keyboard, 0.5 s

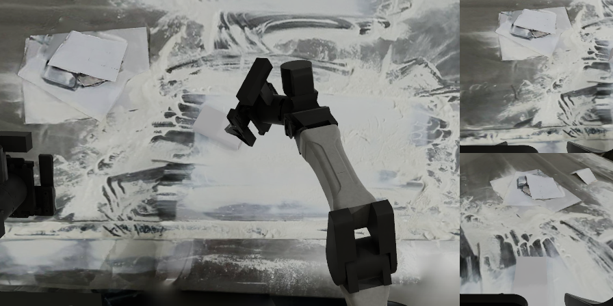R 17 1028 639, -78 46 42, 43 -8 90, 74. L -346 919 411, 2 70 72, 100 1 -3, 74. Camera 1140, 0 88 47, 100 0 0

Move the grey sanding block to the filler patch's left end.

esc
